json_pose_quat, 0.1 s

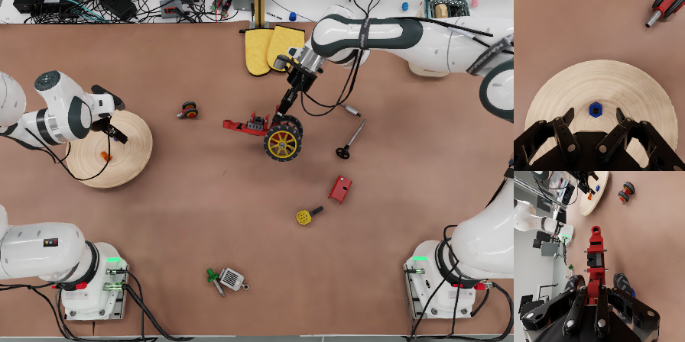R 434 -41 158, -57 50 -66, 68 -17 -71, 17. L 440 527 34, 6 -7 -100, -55 -83 3, 88. Camera -84 15 1045, 36 1 -93, -1 -100 -1
{"right": {"position": [0.434, -0.041, 0.158], "rotation": [0.401, -0.756, -0.506, 0.106], "gripper": 0.017}, "left": {"position": [0.440, 0.527, 0.034], "rotation": [0.027, 0.957, -0.286, 0.040], "gripper": 0.088}}

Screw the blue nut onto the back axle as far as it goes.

{"right": {"gripper": 0.000}, "left": {"position": [0.438, 0.526, 0.033], "rotation": [0.028, 0.957, -0.287, 0.038]}}
